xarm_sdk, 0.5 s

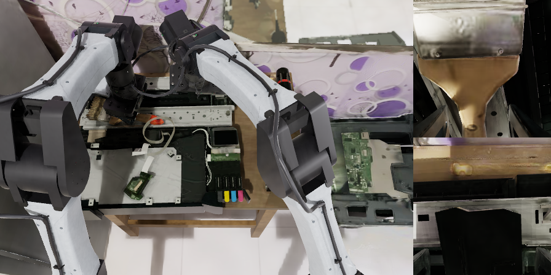R 470 33 102, 39 2 -92, 1 -100 -2, 83. L 400 194 94, 2 7 -100, 98 -21 1, 49. Camera -6 -5 732, 47 2 -88, 1 -100 -2
right.set_servo_cartesian([470.3, 33.3, 101.8, -178.6, -22.7, -0.2])
right.set_gripper_position(719)
left.set_servo_cartesian([400.3, 194.4, 94.4, 179.5, -4.2, 77.6])
left.set_gripper_position(421)

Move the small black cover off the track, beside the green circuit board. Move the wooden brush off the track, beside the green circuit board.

right.set_servo_cartesian([468.3, 33.2, 98.4, -178.4, -21.9, 0.1])
right.set_gripper_position(715)
left.set_servo_cartesian([397.9, 194.4, 93.3, 180.5, -3.8, 77.6])
left.set_gripper_position(413)
